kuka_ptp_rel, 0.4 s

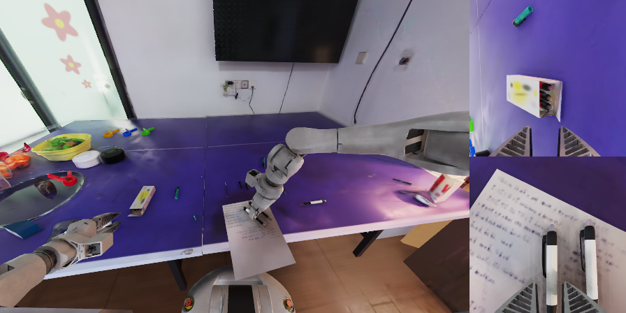R joints 14 -42 -104 -106 121 -53 -39, 329 -63 26, 18 16 -97, 66 -75 0, 24. L joints 144 52 -36 -124 29 10 -5, 271 478 69, 85 3 -53, -53 -2 -85, 26. Base. Camera -113 27 610, 84 0 -55, 0 -100 1

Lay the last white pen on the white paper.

R: PTP_REL {A1 2.35, A2 -2.72, A3 3.26, A4 -0.69, A5 -1.79, A6 -7.21, A7 4.40}
R: GRIP(24.2)
L: GRIP(28.0)
